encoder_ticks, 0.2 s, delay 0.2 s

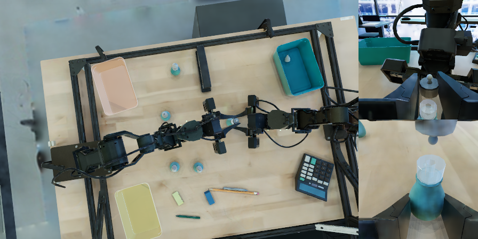R joints -6 112 22 63 1 0, 55 -72 26, 14 87 -47, 99 -16 1, 28. L joints 8 123 48 69 2 2, 56 -62 106, 9 -99 -11, -100 -8 -2, 19. Camera 34 131 1009, 6 -1 -100, -15 -99 0
1978,3318,2296,2761,2062,2050,28,2140,3447,2590,2836,2073,2069,19

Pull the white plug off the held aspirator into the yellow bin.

1978,3318,2296,2762,2062,2050,15,2139,3425,2588,2814,2075,2070,5
